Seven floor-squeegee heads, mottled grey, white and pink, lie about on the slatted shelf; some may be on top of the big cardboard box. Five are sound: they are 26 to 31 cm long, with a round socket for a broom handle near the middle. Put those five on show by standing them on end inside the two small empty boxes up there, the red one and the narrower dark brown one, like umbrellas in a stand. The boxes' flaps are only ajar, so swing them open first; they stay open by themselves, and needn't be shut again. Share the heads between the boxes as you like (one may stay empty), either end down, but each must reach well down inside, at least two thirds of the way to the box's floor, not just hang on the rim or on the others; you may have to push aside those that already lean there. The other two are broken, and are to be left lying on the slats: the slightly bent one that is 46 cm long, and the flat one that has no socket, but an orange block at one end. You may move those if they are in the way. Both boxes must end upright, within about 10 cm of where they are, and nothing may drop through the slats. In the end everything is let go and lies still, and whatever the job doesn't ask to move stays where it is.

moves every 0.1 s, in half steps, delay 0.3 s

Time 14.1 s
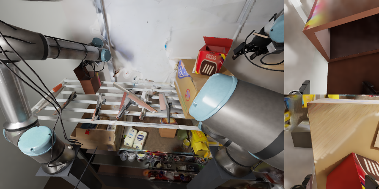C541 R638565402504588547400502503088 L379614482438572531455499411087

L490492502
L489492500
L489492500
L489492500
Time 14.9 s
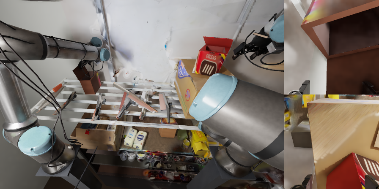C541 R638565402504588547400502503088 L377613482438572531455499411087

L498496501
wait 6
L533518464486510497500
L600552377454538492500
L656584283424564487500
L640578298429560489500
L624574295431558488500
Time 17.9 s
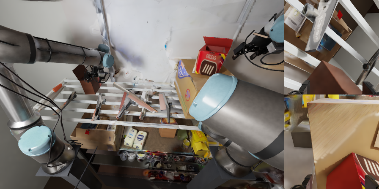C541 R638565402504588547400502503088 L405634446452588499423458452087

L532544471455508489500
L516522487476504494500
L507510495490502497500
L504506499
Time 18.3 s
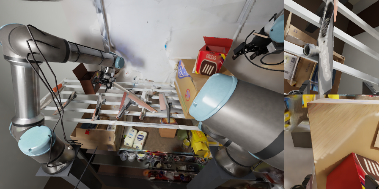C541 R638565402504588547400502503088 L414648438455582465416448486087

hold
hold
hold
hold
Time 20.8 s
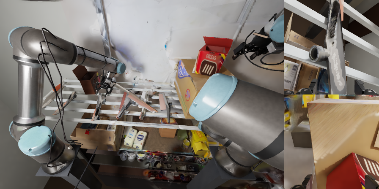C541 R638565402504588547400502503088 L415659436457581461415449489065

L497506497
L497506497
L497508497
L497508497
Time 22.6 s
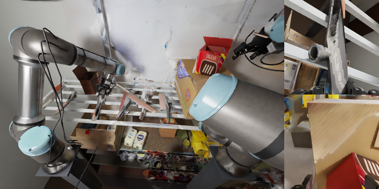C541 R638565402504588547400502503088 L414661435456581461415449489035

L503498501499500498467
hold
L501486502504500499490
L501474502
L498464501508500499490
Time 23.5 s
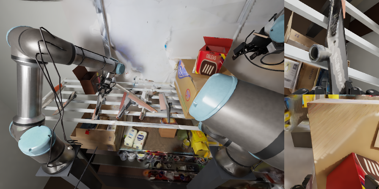C541 R638565402504588547400502503088 L414658436457582463414450488033

L497486499
L497494499
hold
hold
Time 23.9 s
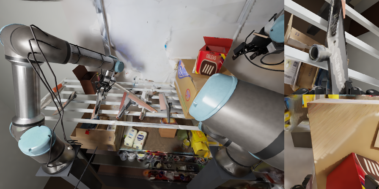C541 R638565402504588547400502503088 L414654436457583466414450486033

hold
hold
hold
hold
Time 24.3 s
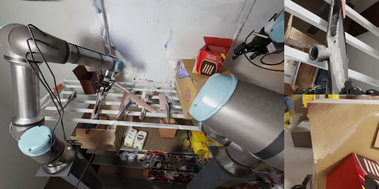C541 R638565402504588547400502503088 L414653435457584466415450486033

L503472529507502495490
L503386597527508487490
L493256681556516478490
L492270666552514480490
L490312628542512486490
L464224645556514485490
L467280607545510489490
L433164627566512487490
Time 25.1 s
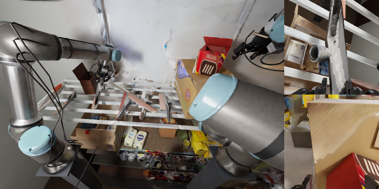C541 R638565402504588547400502503088 L414630453462591485410460482033

L442228593552508491490
L453292566538506494490
L435252553545506495490
L433266539542504497490
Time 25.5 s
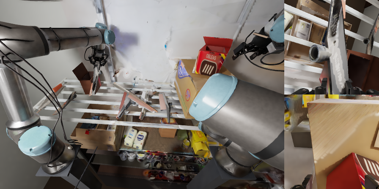C541 R638565402504588547400502503088 L409599468467594507407469479033

L442308529535504497490
L459364516525502499490
L475422508514500499490
L486460503506500500490
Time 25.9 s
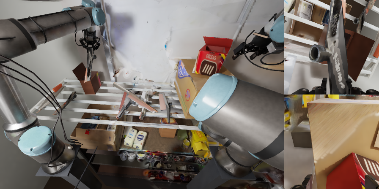C541 R638565402504588547400502503088 L402572474469592524406475476033

L493480503
L496490501
L496494501
L498498501
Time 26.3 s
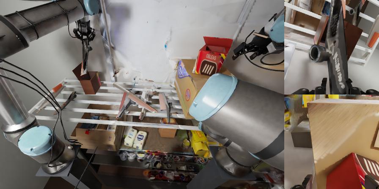C541 R638565402504588547400502503088 L400563475469590529406476475033

hold
hold
L502504499
L502504499
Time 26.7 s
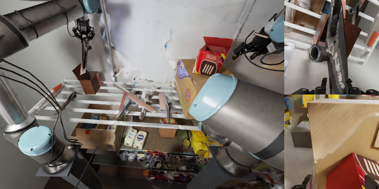C541 R638565402504588547400502503088 L399562475469590530406476475033

L502504499
L502504499
L502504499
hold
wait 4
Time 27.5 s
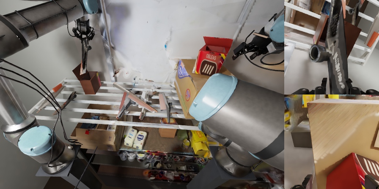C541 R638565402504588547400502503088 L399562475469590529406476475033

L492498507516504496490
L484498513531506492490
L473496519545510489490
L466494522553510488490
L462494523558512488490
L462492523560512488490
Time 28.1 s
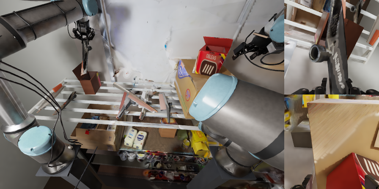C541 R638565402504588547400502503088 L399563476471589534406479475033

L462492523561512487490
L460492524561512487490
L460492524561512487490
L459492522561512487490
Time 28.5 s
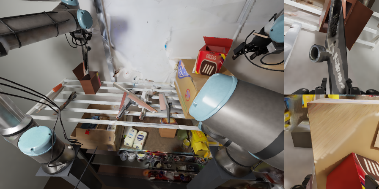C541 R638565402504588547400502503088 L395563479478580555403490476033

L467504515548508490490
L475516508536506493490
L483528500524504495490
L487536499516502496490
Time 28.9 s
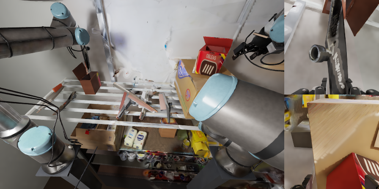C541 R638565402504588547400502503088 L391562483486562577402502481033

L490544497510502498490
L491548499507502497490
L493540498
L495540498
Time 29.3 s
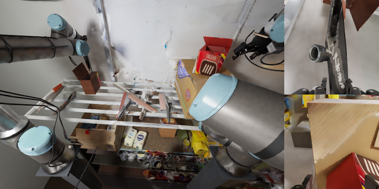C541 R638565402504588547400502503088 L389566483489555583402506483033

L495540498
L497544497
L496546495
L496548495
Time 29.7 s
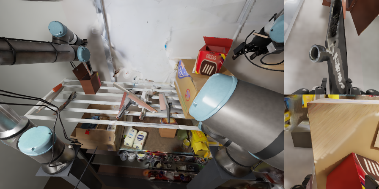C541 R638565402504588547400502503088 L389570483490553584402508483033

L496548495
L496548495
L497542497
L497544497
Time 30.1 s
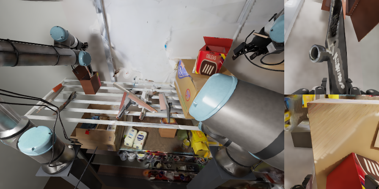C541 R638565402504588547400502503088 L388576482490553584402508484033

L497544497
L497546497
L497548499
L497548499
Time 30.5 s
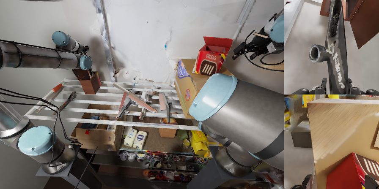C541 R638565402504588547400502503088 L388581482490553584402508484033

L497548499
L497548497
L497542497
L498540501
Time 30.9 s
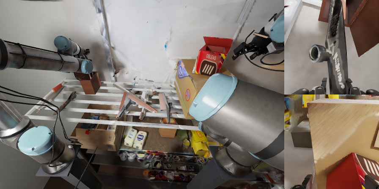C541 R638565402504588547400502503088 L388588482490553584402508484032

L499536503
L500534504
L498532505
L498528507
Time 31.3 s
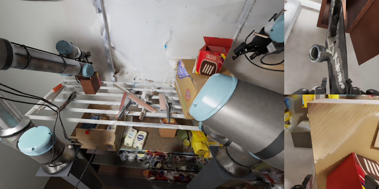C541 R638565402504588547400502503088 L388592481490553584402508484032

L498526505
L498524505
L498522505
L498518505
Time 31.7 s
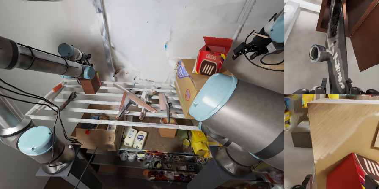C541 R638565402504588547400502503088 L388597482490553584402508484032

L498516505
L497514503
L497514503
L497512503
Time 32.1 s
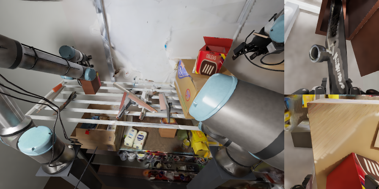C541 R638565402504588547400502503088 L388599483490553584402508484032

L497512503
L497510503
L496510501
L496508501
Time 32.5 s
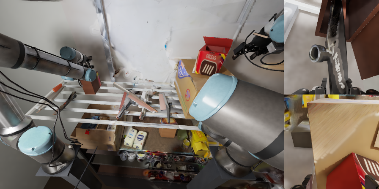C541 R638565402504588547400502503088 L388600483490553584402508484032

L498508501
L498508501
L499508503
L499508503
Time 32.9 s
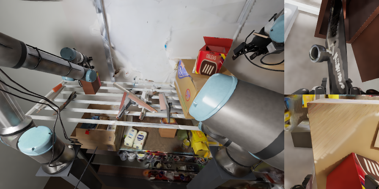C541 R638565402504588547400502503088 L388602483490553584402508484032

L497508503
L497508503
L496508501
L496506501
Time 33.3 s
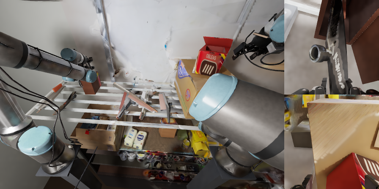C541 R638565402504588547400502503088 L388603484490553584402508484032

L498504501
hold
hold
hold
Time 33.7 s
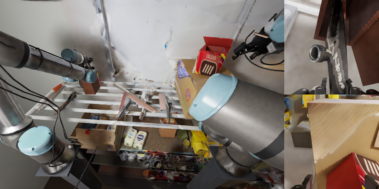C541 R638565402504588547400502503088 L388604484490553584402508484032

hold
L498500501501500502540
L498500501501500502540
L498500501500500500540
L500500500500500500540
L500500500500500500540
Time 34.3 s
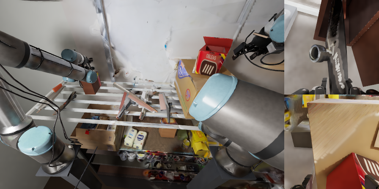C541 R638565402504588547400502503088 L388604484490553584402507484032

L500500500500500500533
L501492491500500500518
L504484481500500500515
L504476473500500500511
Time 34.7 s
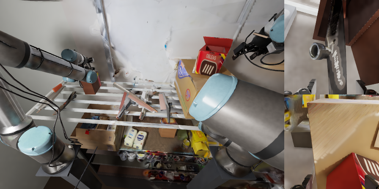C541 R638565402504588547400502503088 L388604484490553584402507483072

L507470467
L506472470
L508472471
L513470472
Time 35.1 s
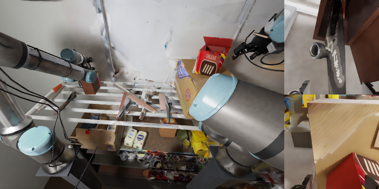C541 R638565402504588547400502503088 L388602482490553584402507483087

L516470470
L518468469
L517472472
L512480480
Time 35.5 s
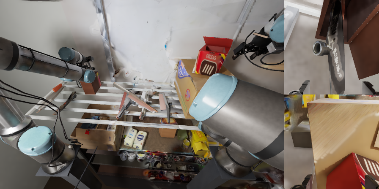C541 R638565402504588547400502503088 L389599478490553584402507483087

L508488488
L506492493
L503496497
L503498497
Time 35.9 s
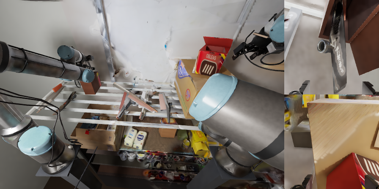C541 R638565402504588547400502503088 L391596475490553584402507483087

hold
hold
hold
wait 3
L505502502499500498500
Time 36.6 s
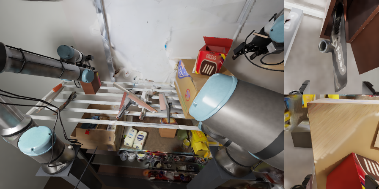C541 R638565402504588547400502503088 L391595475490553584402507483087

L523512504495500493500
L550524508490500487500
L587540509483500479500
L621558509476500471500
L656576504467500465500
L685590495459498460500
L709604481451494457500
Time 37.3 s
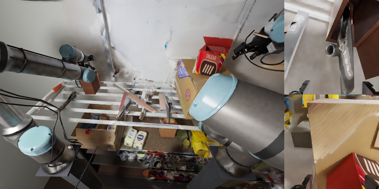C541 R638565402504588547400502503088 L398599476493557582402513483087

L725612462444488455500
L736618440438482457500
L684592448451484468500
L683592431448480471500
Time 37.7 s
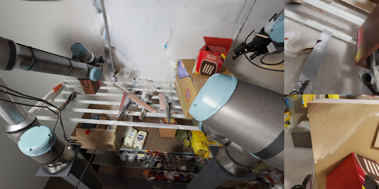C541 R638565402504588547400502503088 L417608475502569572405524479087

L683592414446476476500
L694598391438470479500
L698602370435464482500
L692598353433460487500
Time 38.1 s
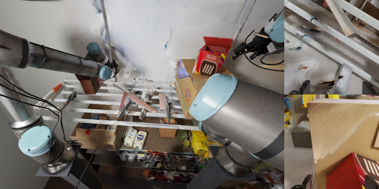C541 R638565402504588547400502503088 L442620469509583555412532466087

L678590345436458495500
L658580342439456502500
L636568347445458506500
L614556357452460510500
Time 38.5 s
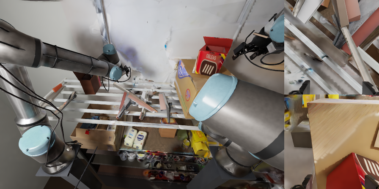C541 R638565402504588547400502503088 L466632454511594533420528447087

L591544375459464511500
L572534397468472512500
L550524425478478509500
L531514452486486508500
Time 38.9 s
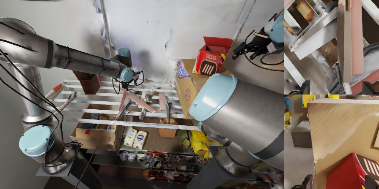C541 R638565402504588547400502503088 L484642434505599509432510427087

L517508472493492503500
L509504486
L506502493
L504502499
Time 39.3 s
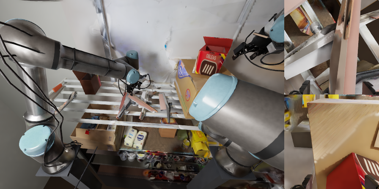C541 R638565402504588547400502503088 L490644425500600501439501421087

hold
hold
hold
hold
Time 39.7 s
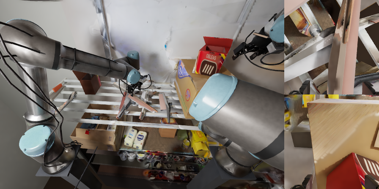C541 R638565402504588547400502503088 L490645424500600500439500421087

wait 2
L499510496500502500500
L495522491500504500500
L493532488
L490538485500506500500
L492538484500506500500
L492536484500506500500
L492532486501506502500
L494530490
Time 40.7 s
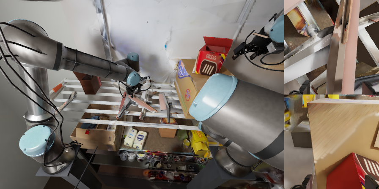C541 R638565402504588547400502503088 L490648424501600500438500422087

L497530493
L496528495
L499526496
L497524497
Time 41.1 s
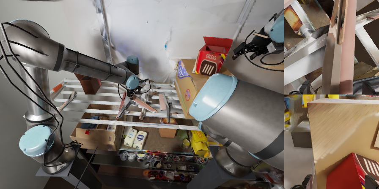C541 R638565402504588547400502503088 L489652422500600500436500423087

L497522499
L497520499
L499518498
L499516498
